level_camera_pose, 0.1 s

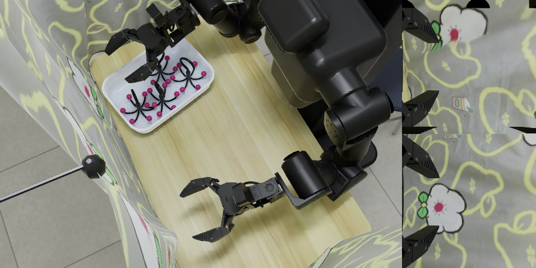R -258 1036 593, -80 24 -56, -57 1 82, 108. L -50 1078 174, -91 30 -29, -30 2 95, 108. Camera 1316, 0 93 36, 100 0 0
R435759398420524444443501582108 L487770293409530471470502595108

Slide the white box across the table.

L488770297408527473472500596095
